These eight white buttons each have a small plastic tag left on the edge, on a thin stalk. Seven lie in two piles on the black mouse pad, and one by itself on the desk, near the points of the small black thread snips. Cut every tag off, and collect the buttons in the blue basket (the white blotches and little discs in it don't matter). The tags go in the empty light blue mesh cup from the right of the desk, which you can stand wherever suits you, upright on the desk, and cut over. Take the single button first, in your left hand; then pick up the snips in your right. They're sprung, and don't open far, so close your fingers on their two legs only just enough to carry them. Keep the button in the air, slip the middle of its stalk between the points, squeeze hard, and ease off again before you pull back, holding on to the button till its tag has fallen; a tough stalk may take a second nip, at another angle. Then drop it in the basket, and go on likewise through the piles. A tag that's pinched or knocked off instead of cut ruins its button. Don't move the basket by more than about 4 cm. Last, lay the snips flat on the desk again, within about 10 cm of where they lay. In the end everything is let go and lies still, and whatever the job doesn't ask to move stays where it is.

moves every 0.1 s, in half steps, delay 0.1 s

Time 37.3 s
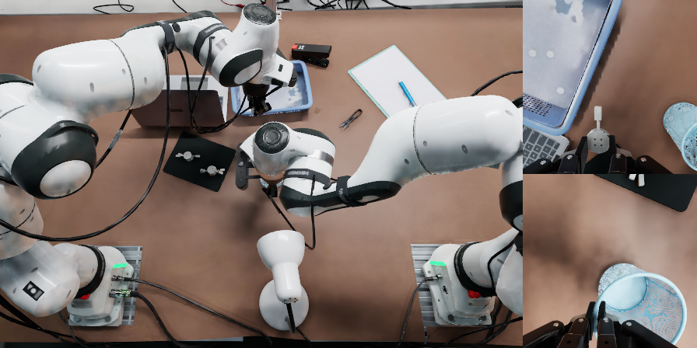C571 R503738322501600507502493600015e596606288 L489721375493600496551500414027e411610302

R498494500500500500522
R498480500500498500509
R498468498
R498450498
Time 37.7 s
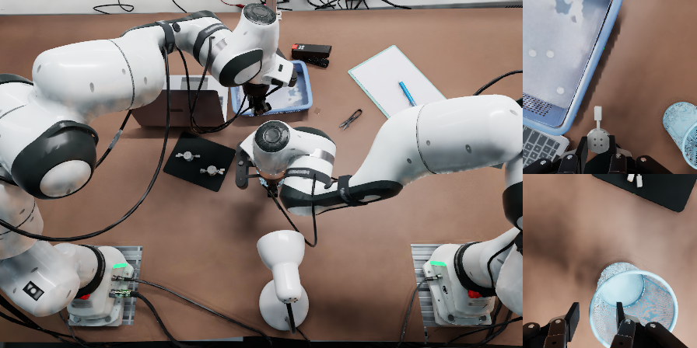C571 R503736323501600507502493600044e597605287 L489721375493600496551500414027e411610302

R498438500
R510440510496496500500
R520446520494492500500
R537472537492486502500
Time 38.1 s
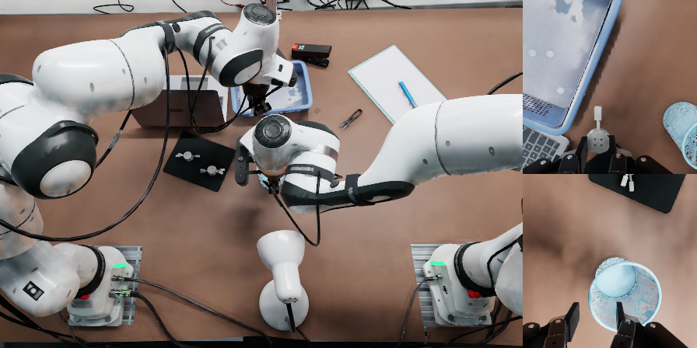C571 R504727324502600509501491600044e601602285 L489721374493600496551500414027e411610302

R553496547492482502500
R553512541492482502500
R557522541492482502500
R553522541492480504500
